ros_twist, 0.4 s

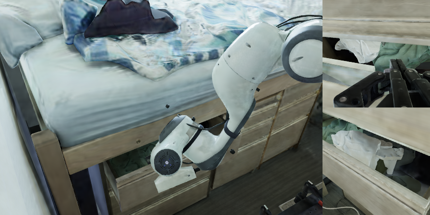R 568 255 -285, 65 -33 -69, 23 94 -24, 1. Camera -86 623 502, 70 -38 -61, -48 -88 0

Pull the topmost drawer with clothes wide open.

twist: {linear: {x: 0.002, y: 0.000, z: 0.000}, angular: {x: 0.00, y: 0.00, z: 0.00}}
gripper: {position: 0.000}
